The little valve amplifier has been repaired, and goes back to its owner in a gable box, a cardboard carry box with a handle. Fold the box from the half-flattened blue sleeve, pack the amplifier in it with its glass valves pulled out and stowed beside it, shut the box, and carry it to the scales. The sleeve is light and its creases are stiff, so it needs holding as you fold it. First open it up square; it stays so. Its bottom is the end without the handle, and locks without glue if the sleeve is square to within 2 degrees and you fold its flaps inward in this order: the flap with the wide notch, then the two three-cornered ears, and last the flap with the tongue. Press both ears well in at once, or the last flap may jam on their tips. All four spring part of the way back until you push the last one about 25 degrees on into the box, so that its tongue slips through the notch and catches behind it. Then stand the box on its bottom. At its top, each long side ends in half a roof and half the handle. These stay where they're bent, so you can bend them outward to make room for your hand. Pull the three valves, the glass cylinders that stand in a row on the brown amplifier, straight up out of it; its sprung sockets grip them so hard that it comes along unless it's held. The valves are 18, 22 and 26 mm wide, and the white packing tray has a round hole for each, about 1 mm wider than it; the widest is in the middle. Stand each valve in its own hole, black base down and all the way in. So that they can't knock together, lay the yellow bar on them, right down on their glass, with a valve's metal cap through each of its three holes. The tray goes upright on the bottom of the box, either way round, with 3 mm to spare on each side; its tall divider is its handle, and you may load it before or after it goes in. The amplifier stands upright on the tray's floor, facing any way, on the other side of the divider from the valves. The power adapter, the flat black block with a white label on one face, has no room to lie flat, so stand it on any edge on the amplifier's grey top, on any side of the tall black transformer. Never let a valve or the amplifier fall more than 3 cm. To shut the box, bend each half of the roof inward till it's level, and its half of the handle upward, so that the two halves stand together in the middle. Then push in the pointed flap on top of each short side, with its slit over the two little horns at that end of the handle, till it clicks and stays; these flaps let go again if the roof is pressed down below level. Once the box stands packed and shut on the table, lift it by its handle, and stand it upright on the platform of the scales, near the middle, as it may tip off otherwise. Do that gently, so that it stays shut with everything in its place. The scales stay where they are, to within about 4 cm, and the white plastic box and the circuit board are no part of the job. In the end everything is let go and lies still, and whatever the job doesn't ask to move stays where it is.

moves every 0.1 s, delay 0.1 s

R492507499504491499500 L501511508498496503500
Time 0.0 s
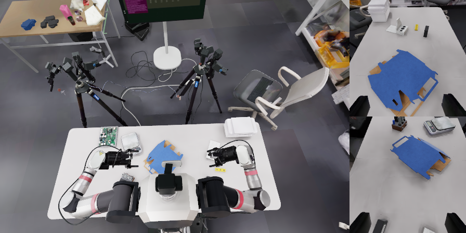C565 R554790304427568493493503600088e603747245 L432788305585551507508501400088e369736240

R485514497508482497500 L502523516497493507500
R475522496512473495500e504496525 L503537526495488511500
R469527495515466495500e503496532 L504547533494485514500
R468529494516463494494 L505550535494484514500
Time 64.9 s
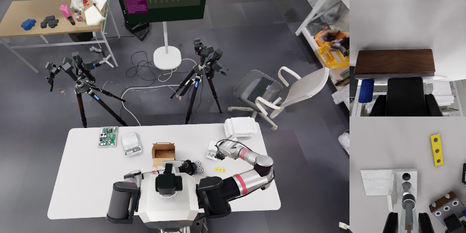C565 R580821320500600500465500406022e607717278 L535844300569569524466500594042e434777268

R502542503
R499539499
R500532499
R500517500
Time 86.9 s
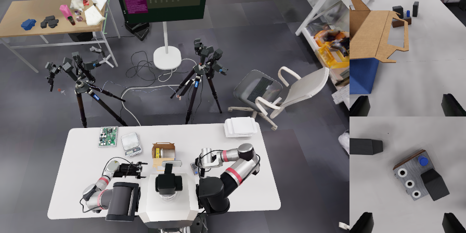C565 R549830300500600501402500520082e596724293 L440836291588547501501500400087e382758246

R533514446
R529512448
R518516463
R510520479
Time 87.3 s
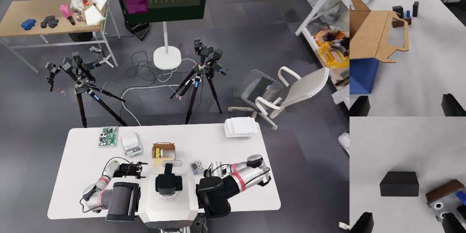C565 R563836280500600501402500521082e605725279 L440836291588547501501500400087e382758246

R503513493e501511492
R501504497e502505493
hold
hold
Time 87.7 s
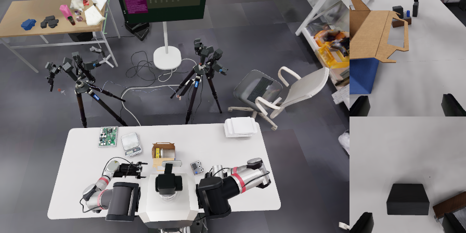C565 R565841277500600500402500521082e606728276 L440836291588547501501500400087e382758246

hold
R502509501
R502519501
R500521501
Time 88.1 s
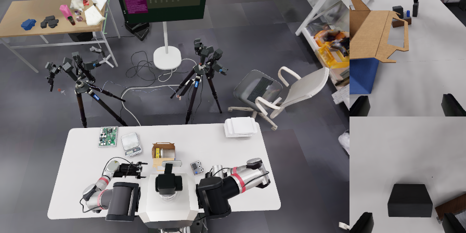C565 R566843277500600500402500521082e605730276 L440836291588547501501500400087e382758246

R499520500
R499518500
R499516500
R499509500499500500460
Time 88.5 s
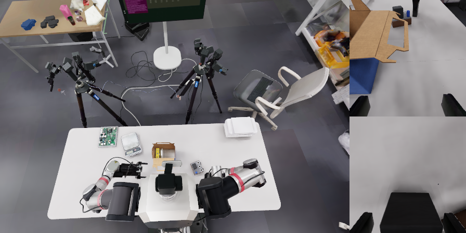C565 R566851278500600500402500521082e603735277 L440836291588547501501500400087e382758246

R499503499499500500460
R499500500500500500460e501502495
R499500501500500500460e501502495
R499500501500501500460
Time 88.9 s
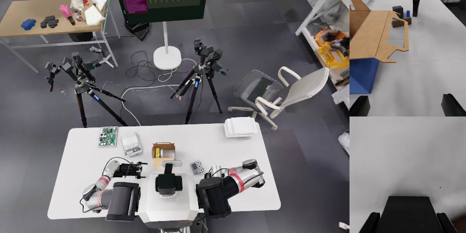C565 R566852277501600500402501521064e603737276 L440836291588547501501500400087e382758246

R500500501500500500460
R500487501
R500473500
R498462503501503500490
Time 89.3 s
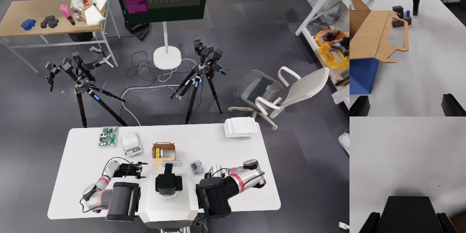C565 R566849277501600499402501521064e604735276 L440836291588547501501500400087e382758246

R496458505501505500490
R489468514500516500490
R482479522500527500490
R475489530501535501490
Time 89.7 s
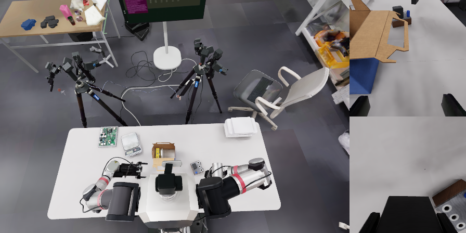C565 R563835280501600499408501539064e606727276 L440836291588547501501500400087e382758246

R471496532501540501490
R472499533501540500490e489528507
R472500532501539500490e487529505
R477506526500529501490
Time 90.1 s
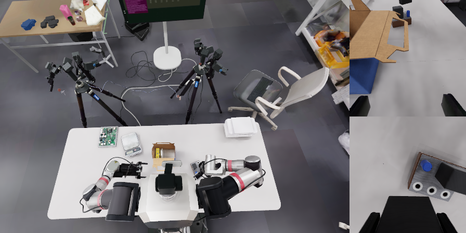C565 R551833293501600500445500584064e602734281 L440836291588547501501500400087e382758246

R479511523500517501490
R484513519500508500490
R486514516
R493509509
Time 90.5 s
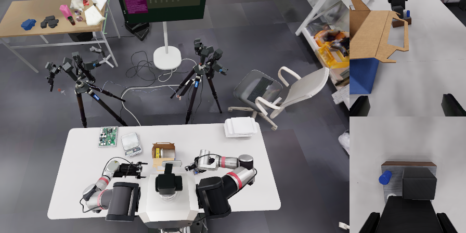C565 R543838301500600500465500594064e596743284 L440836291588547501501500400087e382758246

R497502503
hold
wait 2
R499504499
R499508500
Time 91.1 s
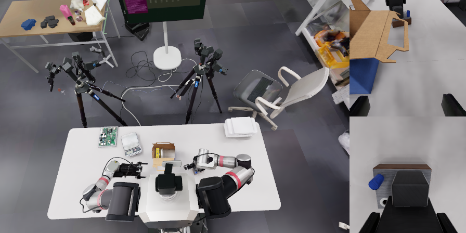C565 R542840303500600500466500594064e594745285 L440836291588547501501500400087e382758246

R500509499
R500508498
R500505498499500501515
R500502499499500501515
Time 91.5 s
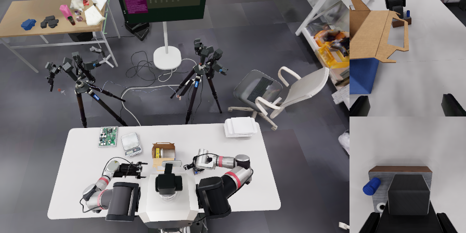C565 R541843303500600500465500594064e593747285 L440836291588547501501500400087e382758246

R501500499499500500513
hold
hold
hold
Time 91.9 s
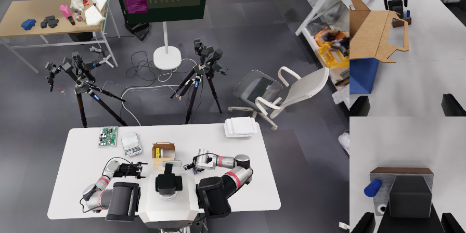C565 R541843303499600499465501594078e593747285 L440836291588547501501500400087e382758246

hold
R497491499
R494481497
R482483495
R474491493501500500500
R480496495
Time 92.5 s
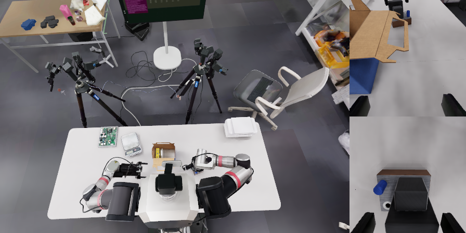C565 R537838301500600499466501594078e593746286 L440836291588547501501500400087e382758246

R494499498
hold
hold
R499504500500500500480
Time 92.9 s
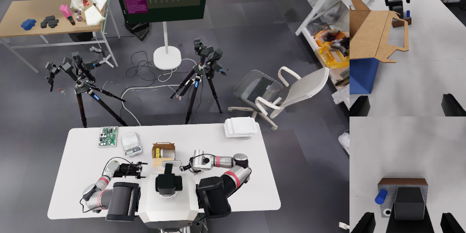C565 R534837300500600500466500594078e591748286 L440836291588547501501500400087e382758246

R499507500500501500480
R498511499500500500486
R499514498
R499514498
